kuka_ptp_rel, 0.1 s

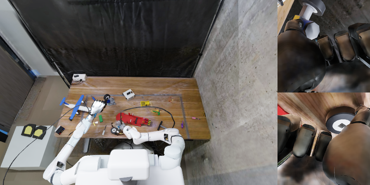R joints -11 -29 -95 -118 -27 -51 9, 369 166 14, -8 24 -97, -93 -36 -1, 75, tips -37 -119 241, -35 -208 242, -7 -144 142, 13 -146 138, 32 -150 128. L joints 78 58 0 -115 61 -3 28, 540 225 251, 77 -27 -58, 54 -22 81, 30, tips -33 149 232, -35 190 233, -12 152 144, 5 158 133, 24 162 123. Camera -106 -29 1373, 55 -2 -83, -2 -100 2

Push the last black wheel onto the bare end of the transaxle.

R: PTP_REL {A1 -0.04, A2 0.01, A3 0.05, A4 0.01, A5 -0.01, A6 -0.04, A7 0.00}
R: GRIP(35.0)
L: GRIP(0.0)
